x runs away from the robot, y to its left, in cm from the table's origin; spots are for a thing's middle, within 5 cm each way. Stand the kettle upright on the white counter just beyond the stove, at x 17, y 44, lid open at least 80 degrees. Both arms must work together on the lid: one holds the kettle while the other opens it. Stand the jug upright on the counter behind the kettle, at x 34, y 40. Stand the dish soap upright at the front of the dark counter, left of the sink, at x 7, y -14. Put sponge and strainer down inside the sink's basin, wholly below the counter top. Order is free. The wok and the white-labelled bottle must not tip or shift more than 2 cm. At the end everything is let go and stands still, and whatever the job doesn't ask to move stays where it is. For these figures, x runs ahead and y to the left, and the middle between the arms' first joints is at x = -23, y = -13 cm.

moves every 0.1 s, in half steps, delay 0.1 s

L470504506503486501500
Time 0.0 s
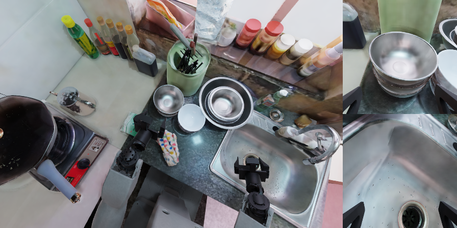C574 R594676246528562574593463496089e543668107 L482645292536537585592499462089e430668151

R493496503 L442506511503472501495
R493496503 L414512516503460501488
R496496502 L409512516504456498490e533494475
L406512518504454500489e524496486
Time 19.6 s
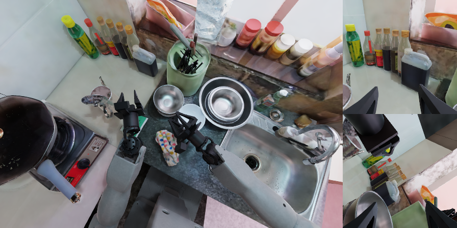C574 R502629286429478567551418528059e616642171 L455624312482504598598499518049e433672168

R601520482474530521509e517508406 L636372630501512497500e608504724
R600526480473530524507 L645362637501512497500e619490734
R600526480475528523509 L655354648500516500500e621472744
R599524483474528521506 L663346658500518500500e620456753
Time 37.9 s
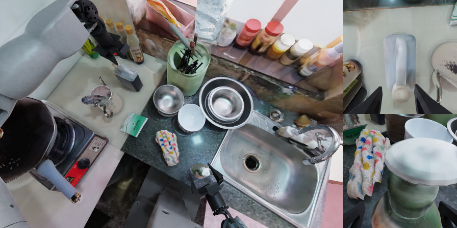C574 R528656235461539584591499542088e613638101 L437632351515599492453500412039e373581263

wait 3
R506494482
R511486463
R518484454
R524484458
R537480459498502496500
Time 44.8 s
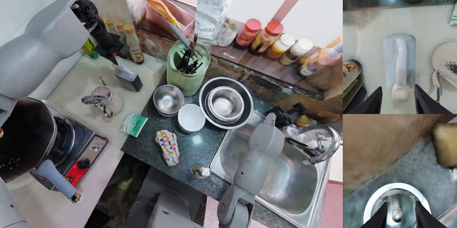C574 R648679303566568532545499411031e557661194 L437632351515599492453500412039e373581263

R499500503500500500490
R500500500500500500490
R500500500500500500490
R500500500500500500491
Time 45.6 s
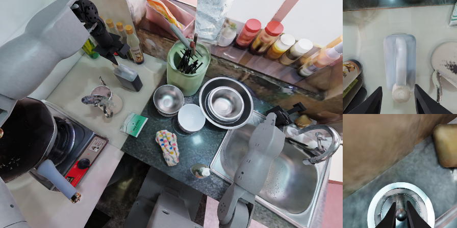C574 R648679303566568532545499411012e557661194 L437632351515599492453500412039e373581263

R478454490
R470442486
R468446490e453498511
R479470491e463498511
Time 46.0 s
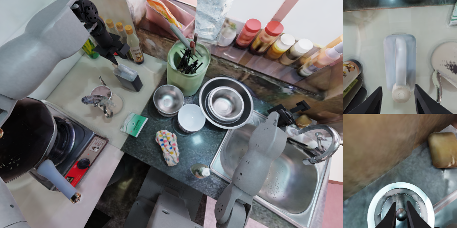C574 R644670302566568532545498411012e554661195 L437632351515599492453500412039e373581263

R487494499
R494506500
R499506498
R501504497
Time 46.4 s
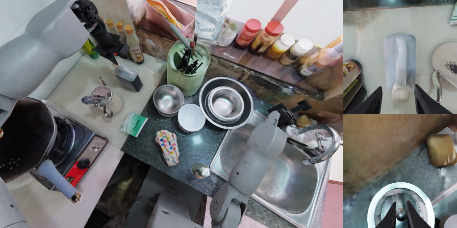C574 R642667301566568532545499411012e549660196 L437632351515599492453500412039e373581263

R501504497
hold
hold
hold
hold
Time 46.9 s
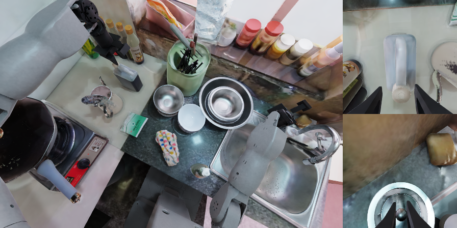C574 R641667301566568532545499411012e550661195 L437632351515599492453500412039e373581263

hold
R484504487502486499500
R468508476503472497500
R466518455501464493500
R468526448501464491500
R468524444501462491500
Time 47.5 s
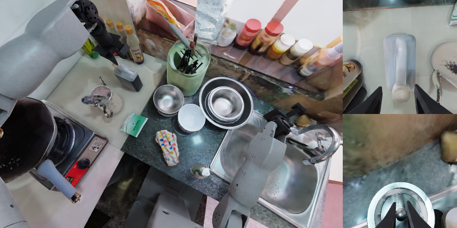C574 R634669298558566548563501422012e554666182 L437632351515599492453500412039e373581263

R464520445502460490500
R461516447502456490500e601510356
R460518445502456490500e618494351
R455520443502450490500e632476348
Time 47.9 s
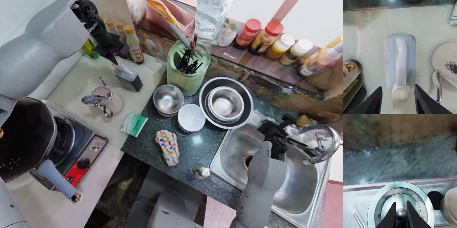C574 R627673290546563562581499441012e566671159 L437632351515599492453500412039e373581263

R448522437502442490500e644458341
R444530428499436492500e658438339
R438542419494430492500e667418340
R435550412491424493500e679398346
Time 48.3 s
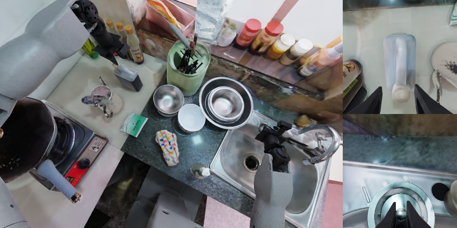C574 R621674284534560572591497460012e581668142 L437632351515599492453500412039e373581263

R434556404486418493500e687378355
R433566396481412495500e691358366
R431572386478408494500e693342381
R429580376474402494500e688332396
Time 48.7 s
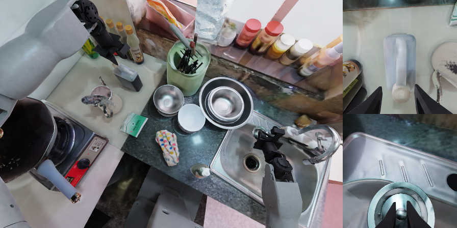C574 R615679278517561577598495483012e597659129 L437632351515599492453500412039e373581263

R430586367470398495500e682326412
R431598360467394494500e668330430
R436608356467392494500e650338449
R447628357465392493500e625362472
